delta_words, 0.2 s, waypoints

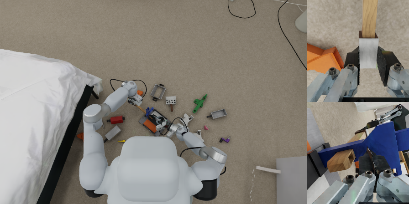R -22 1397 396, -82 18 55, 5 -93 38, 0. L -157 1427 508, 0 100 0, -64 0 -77, 22. Camera 1495, 0 94 34, 100 0 0

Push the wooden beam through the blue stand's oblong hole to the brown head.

R right 0 L right 7 near 5 tipaway 0 close 12
